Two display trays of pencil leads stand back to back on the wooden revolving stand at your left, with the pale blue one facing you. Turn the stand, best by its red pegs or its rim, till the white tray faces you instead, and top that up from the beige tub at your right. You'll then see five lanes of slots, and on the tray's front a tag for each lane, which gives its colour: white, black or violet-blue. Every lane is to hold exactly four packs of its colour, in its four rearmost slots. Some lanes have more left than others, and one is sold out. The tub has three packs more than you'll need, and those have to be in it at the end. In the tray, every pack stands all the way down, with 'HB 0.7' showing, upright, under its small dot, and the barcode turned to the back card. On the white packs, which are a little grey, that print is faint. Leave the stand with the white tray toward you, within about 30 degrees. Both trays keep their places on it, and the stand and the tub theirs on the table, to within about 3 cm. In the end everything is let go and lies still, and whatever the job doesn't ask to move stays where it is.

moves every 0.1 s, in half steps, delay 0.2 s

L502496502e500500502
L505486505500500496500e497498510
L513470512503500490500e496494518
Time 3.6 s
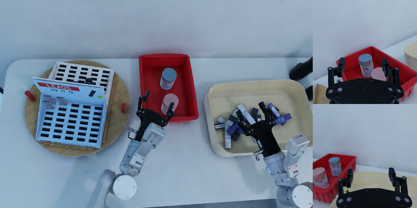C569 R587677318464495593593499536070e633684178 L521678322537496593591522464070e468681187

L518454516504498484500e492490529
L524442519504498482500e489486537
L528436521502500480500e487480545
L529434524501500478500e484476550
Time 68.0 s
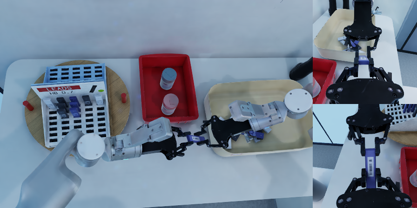C569 R546678293416549478478506597025e644631241 L539671291594527520522495403019e438634211

R500500496
hold
hold
hold
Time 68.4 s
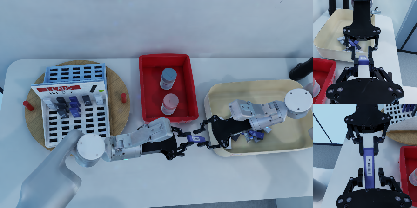C569 R547678293416549477478507597031e645630240 L539670290594527519522494403019e437633209

R522486505 L478480497498498500490
R545472509 L456462495498494500490
R560470521502506496500 L433470504495480505490
R562474524501510494500 L424488509489470511490
R560486523499516488500 L422498509486466512490
R557498525498522482500 L426498511486464512490
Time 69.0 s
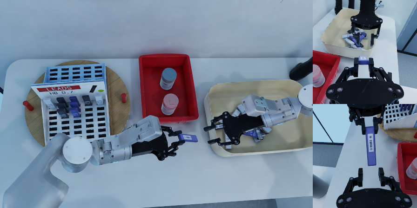C569 R557673296416551481482508598031e649627238 L527666291589533531536489407019e432629201

R552506520499524478500e537464480 L428500509486464512490
R548510520499526478500e533466480 L428500509486464512490
R546510518499526478500 L426500509486464512490
R544512517498526480500 L429500507488466513490
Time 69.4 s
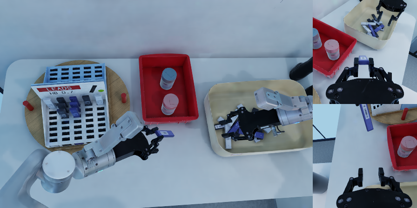C569 R566674300422562492499511599031e655623235 L514667293577543547557484420019e428625193

R544512517496526479500 L429500507488466513490
R546512518497526477500 L430500510486466512490
R544510517499526478500 L432498510486466512490
R542510517498526480500 L435496508488468513490
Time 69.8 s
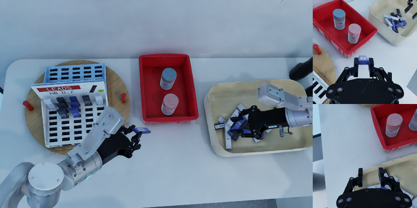C569 R575677304432573505521513597031e659619232 L500668295559554559577483438019e426621186

R542512517498524480500 L437496506489470511490
R542512517496524479500 L439498509489470511490
R540510517496524479500 L442498509491470511490
R537510514498524482500 L447498508491472509490
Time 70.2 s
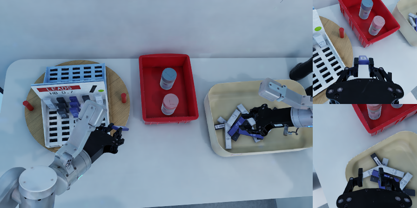C569 R584680307446583515540510591031e661617230 L487669296540565565590485460019e426620183

R533512514498524482500 L449498506491474509490
R531514512498524482500 L449498508491476509490
R525518511496522481500 L451496508491478509490
R521522507496522481500 L453496508491476509490
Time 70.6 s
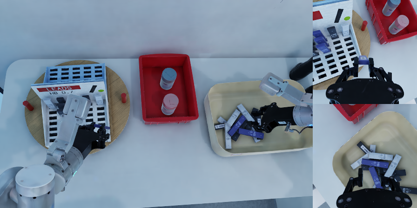C569 R592683311462590522557504582031e660617231 L477670297523572566597488479019e426619184

R519524508496524481500 L457496509493478507490
R516526504496522483500e482492516 L461498509493480507490
R510528503496520483500e478466519 L462502512491482507490
R519522508498520480500 L468504514491484505490
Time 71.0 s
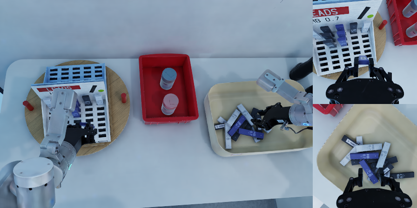C569 R596687312478594524570498571031e657618233 L467670299508577563600493496019e426620187

R515518510500518482500 L474508519491486505490
R511520507498518484500 L479512522489488505490
R509520505498516486500e471480521 L489514523490492503490
R509516505498514486500 L491514523492496501490
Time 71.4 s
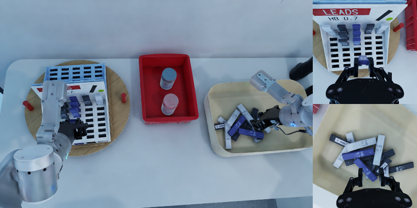C569 R599692313493597525579490560031e653614237 L462672302499581558600497507019e428620192

R507508505501508492500 L494508513
R505508505501508494500 L495508511496498502490
R507512505499510492500e476468513 L495508511494496501490
R504510502499508494500e472460513 L497508510
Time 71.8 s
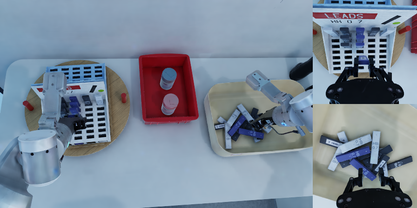C569 R600695314503597523584485553031e648610240 L460674305497584554600498510019e429621198

R509502507501506492500 L497506510498498500490
R509504509501508492500 L495508509496498502490
R503506504501506494500 L497506508
R503506504501506494500e473474511 L497504510496498502490
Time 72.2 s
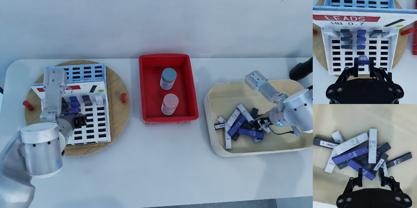C569 R602697314508597523585482549031e644607242 L460676307496585552599498511019e430622200

R506508503499508494500e469470510 L495506509
R507500507501504494500 L497504508
R503498506 Le500490504
R502498504 Le500490502
